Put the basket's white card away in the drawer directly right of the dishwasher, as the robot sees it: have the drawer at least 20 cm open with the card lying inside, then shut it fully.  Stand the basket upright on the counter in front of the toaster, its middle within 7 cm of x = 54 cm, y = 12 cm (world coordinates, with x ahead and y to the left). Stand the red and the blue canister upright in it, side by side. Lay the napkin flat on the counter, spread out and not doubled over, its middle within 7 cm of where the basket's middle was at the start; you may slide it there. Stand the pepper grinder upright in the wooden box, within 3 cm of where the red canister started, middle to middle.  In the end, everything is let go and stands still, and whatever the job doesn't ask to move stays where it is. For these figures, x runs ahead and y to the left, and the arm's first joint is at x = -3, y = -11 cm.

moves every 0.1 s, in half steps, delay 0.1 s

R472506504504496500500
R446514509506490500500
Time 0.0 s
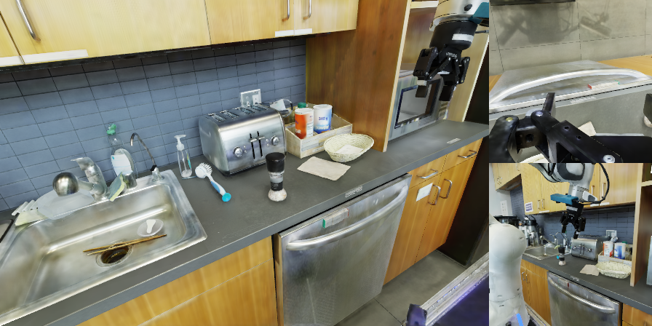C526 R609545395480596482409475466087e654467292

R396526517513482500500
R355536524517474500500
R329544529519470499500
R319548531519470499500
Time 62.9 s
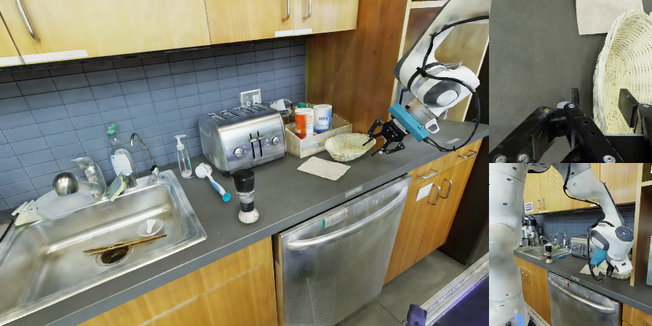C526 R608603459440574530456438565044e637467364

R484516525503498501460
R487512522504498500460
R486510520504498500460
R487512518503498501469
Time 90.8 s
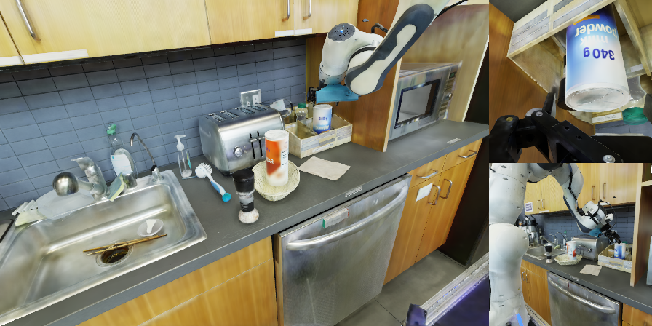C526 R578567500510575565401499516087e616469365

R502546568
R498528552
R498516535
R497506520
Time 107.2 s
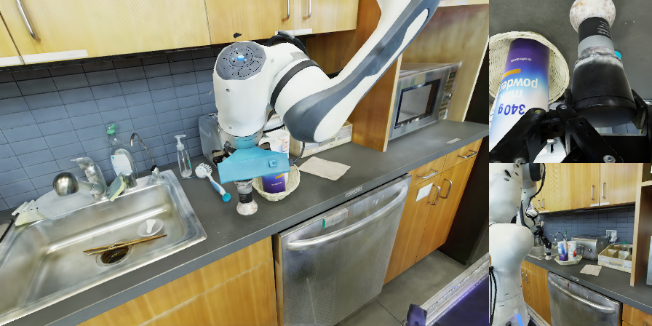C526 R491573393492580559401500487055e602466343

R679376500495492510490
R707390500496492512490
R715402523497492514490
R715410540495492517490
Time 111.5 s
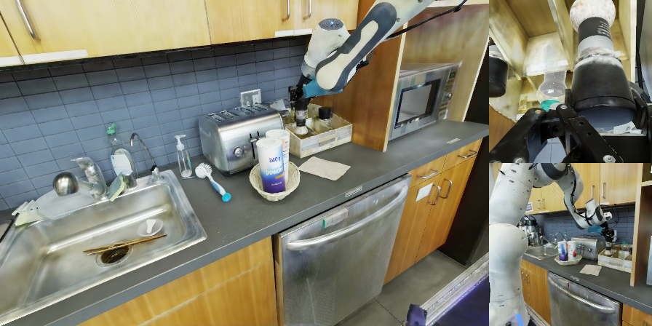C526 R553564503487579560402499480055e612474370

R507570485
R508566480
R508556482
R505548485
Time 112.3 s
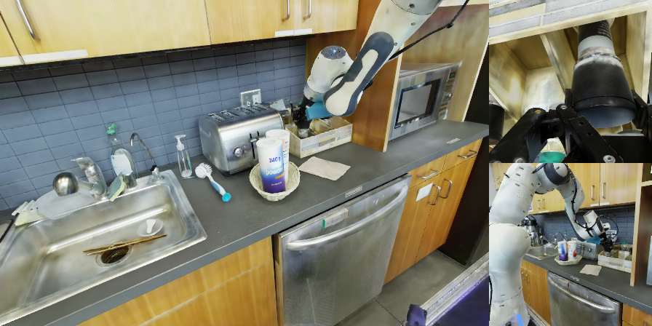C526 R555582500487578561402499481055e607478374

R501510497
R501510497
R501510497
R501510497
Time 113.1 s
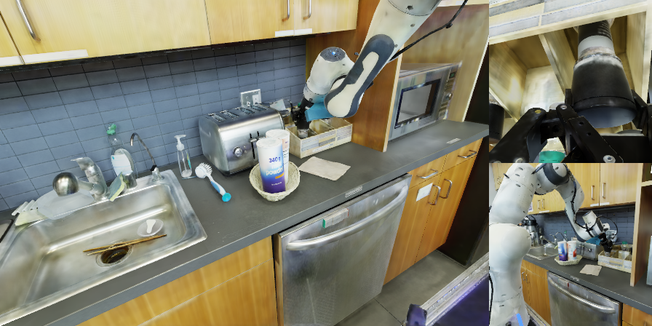C526 R554582499488578562402500481055e606478373

R503510501
R503510501
R503510501497500499521
R503510501497500499521
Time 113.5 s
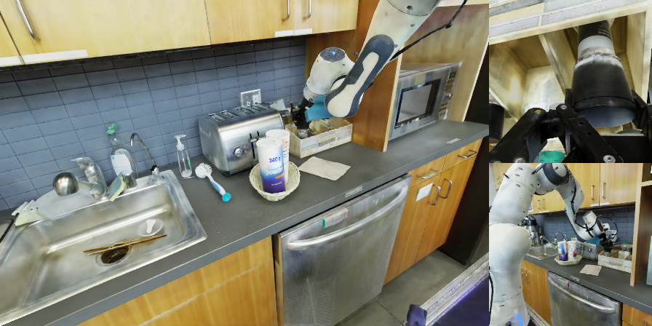C526 R554582499488578562402500481055e605478373

R503510501497500499521
R503506501499500498514
R501494504500500500505
R500486504
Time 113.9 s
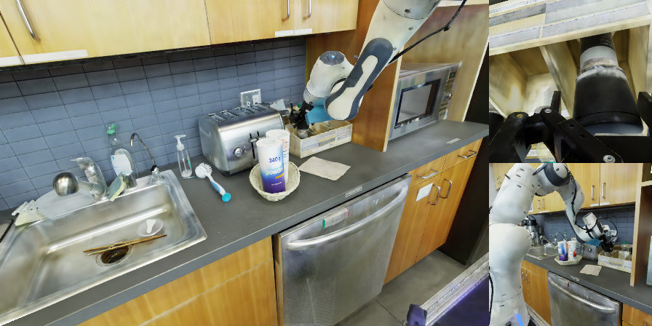C526 R555585499489579561402500481076e605479374

R500484504
R499488503
R499492498
R499496496
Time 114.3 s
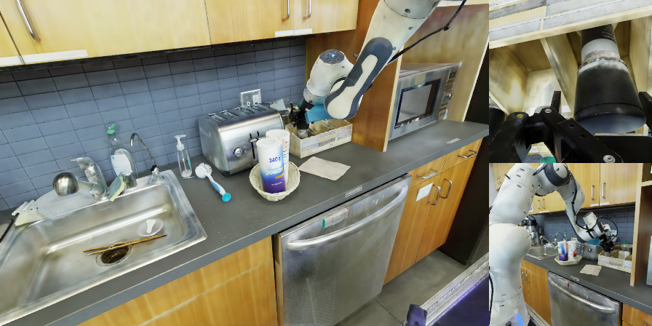C526 R555583500489578562402500482076e605479374

R500498494
R502498493
R505472475
R511448455
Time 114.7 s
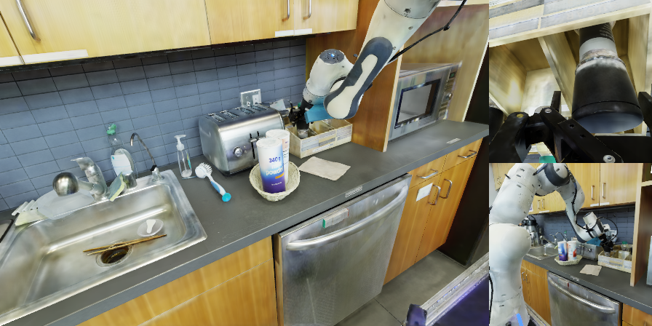C526 R554583500488578562402500481076e606478374

R517432432
R522426411495500498500
R527460390479492491494
R531494377464486483494
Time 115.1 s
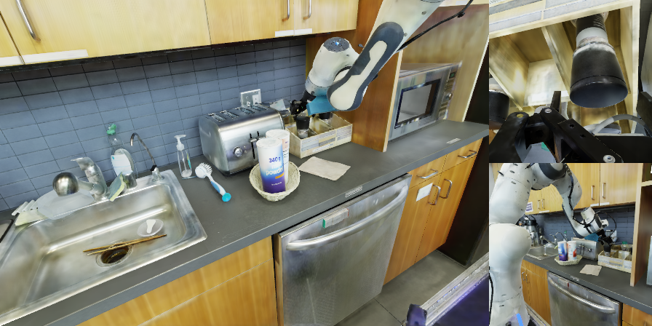C526 R555573493488579561402500481075e610472367

R535530359446480480487
R540552349434474477492
R540564344430470477486
R540566344428470478493
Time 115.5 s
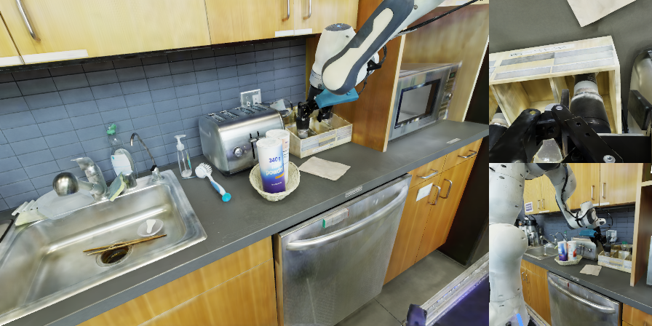C526 R559577475492593537404503472061e616467361

R534558368437474481490
R527548390447478483500
R515528437467486491500
R506514470482494496500
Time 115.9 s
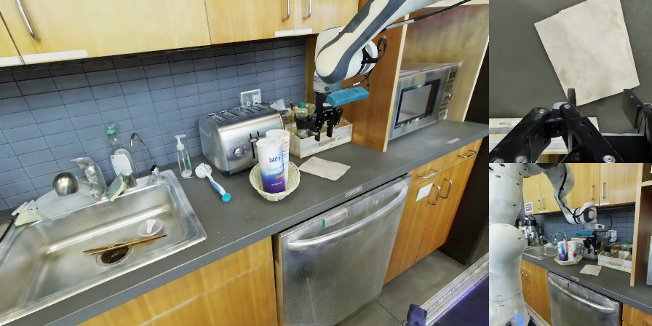C526 R565585455500600506409503458050e617466359

R502508493491498499500
R501506502494502500500
R500506504
R498506505
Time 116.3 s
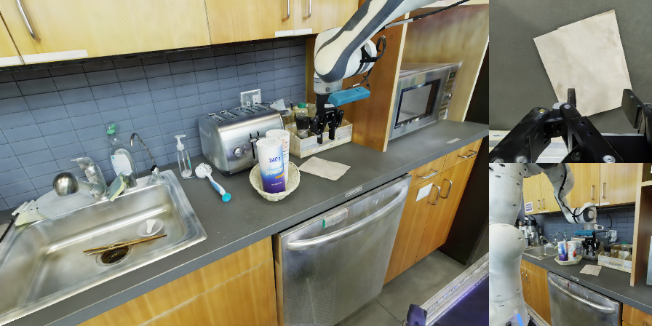C526 R565586452502600501410502456050e617466359

R498506507
R498508505
R498506505
R499504503
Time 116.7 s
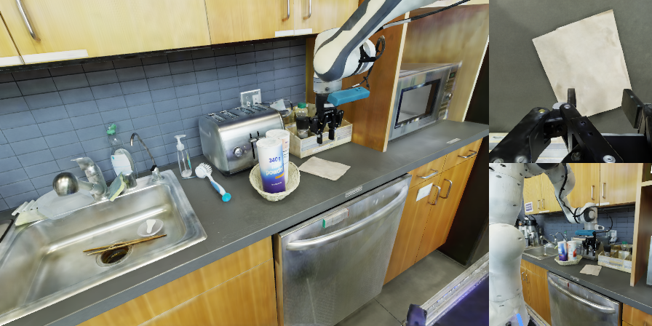C526 R565586452501600500410501457050e617466360

hold
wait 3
R502528499
R502556499
R500600500500498500500
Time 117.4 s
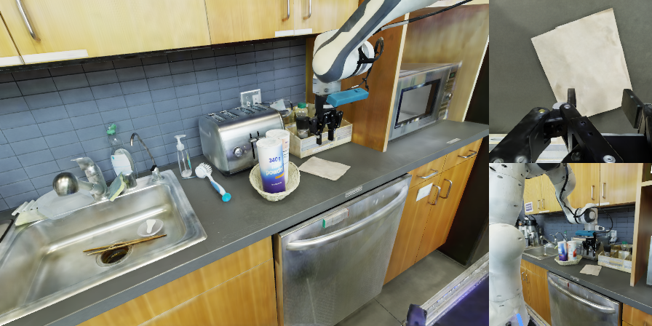C526 R565588452501600499410501457050e616467362

R498632505
R498630505
R498614507506496500500
R498584507506496500500
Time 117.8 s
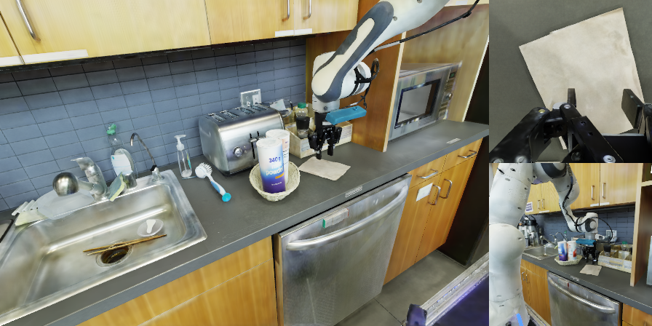C526 R565604452501600496410499457050e614472368

R499560509508496499500
R497548510508496499500
R497544510510496498500
R497532510510496498500
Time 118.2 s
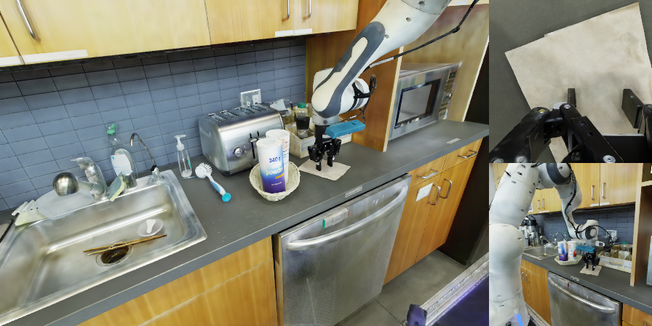C526 R565614452501600496410499457050e612476373

R497526510510496498500
R523526521508498499500
R549526535508498499500
R581526553508498499500
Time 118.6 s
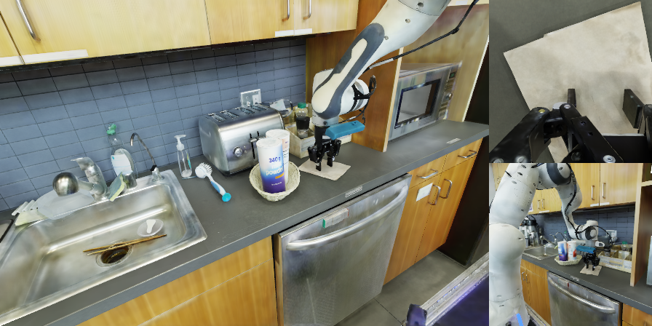C526 R565614452501600496410499457050e612476374

R610528566508498499500
R623528572506500500500
R623528572
R616528570
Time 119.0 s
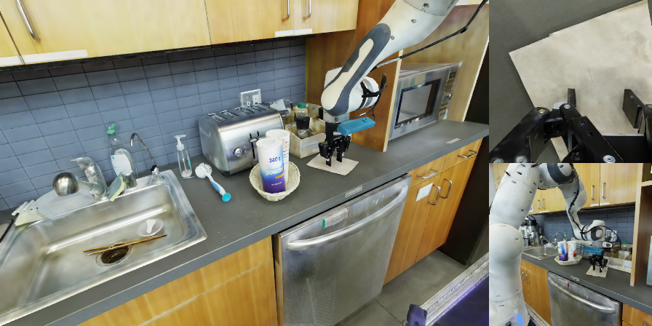C526 R579614460501600498410500457050e615477376

R610530568
R594530559
R583530552
R555530533
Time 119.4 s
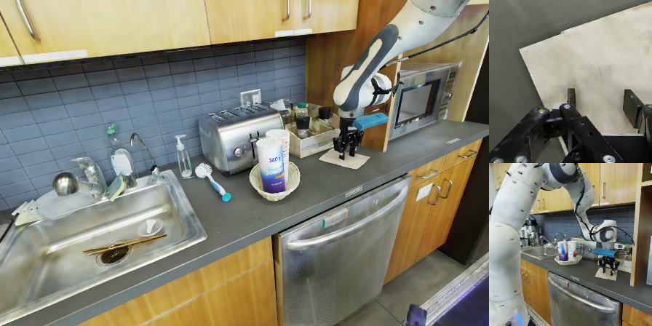C526 R596614471500600500410500457050e621478379

R534530517
R519530506
R514528503
R514528503
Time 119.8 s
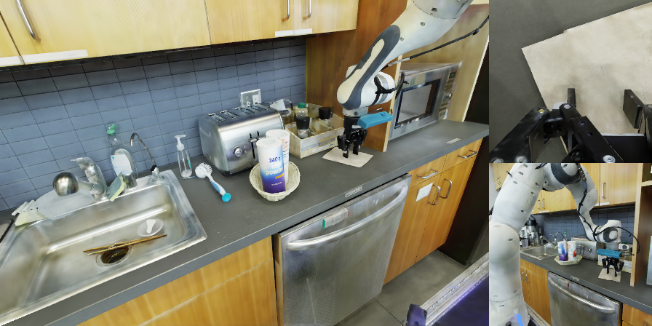C526 R598614473500600500410500457050e622479380

R514528503
R514528503
R514528503
R515492499
R513458495
R504416464499500498513
R492378433499500498513
R479354392502500499527
R468346356502500499517
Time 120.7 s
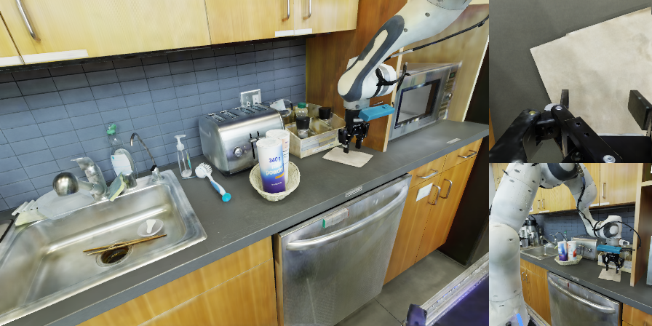C526 R599605471501600499410500456063e623475375

R469370354502502499524
R478396365502504499515
R492438403504504499506
R500470436
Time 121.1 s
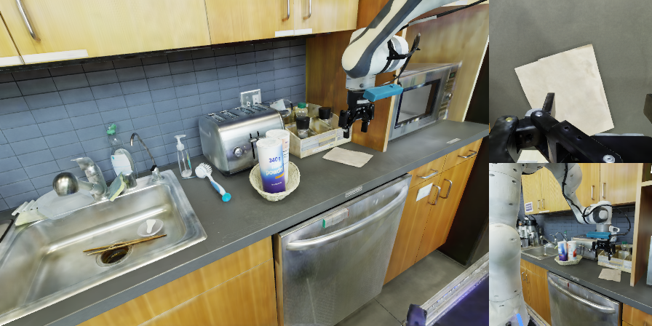C526 R594586456501600499411500455087e624464357

R504492460
R504502475
R501502480
R499500485
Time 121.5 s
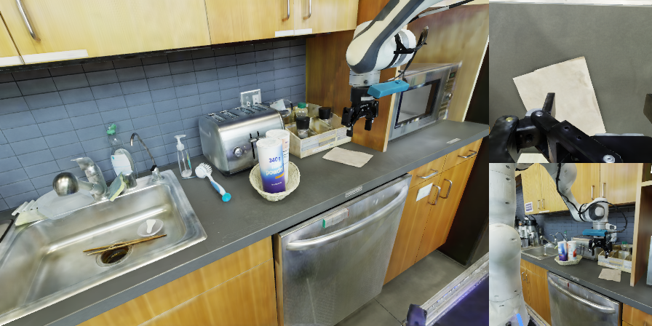C526 R594584451501600499411500455087e626462352

R498498488
R497496492
R497496499
hold
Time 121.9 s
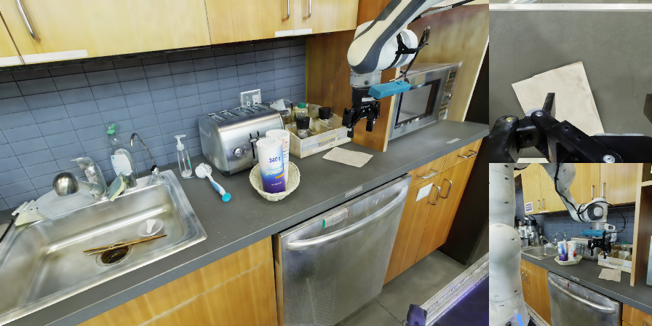C526 R594584449501600499410500457087e626461350

R501500504
R501502504
R501504504
R501502504
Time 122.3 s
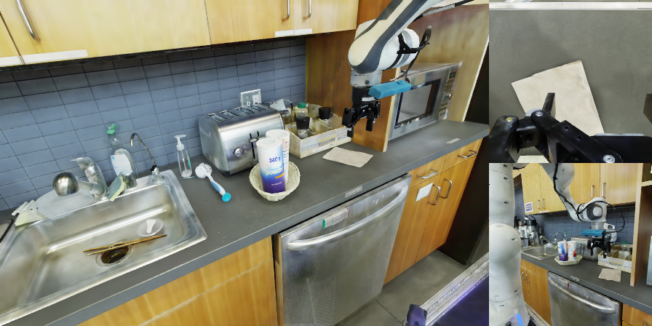C526 R594584449501600500410501457087e626461349

R501502504
R501502504
R501502504
R501502504
R501502504
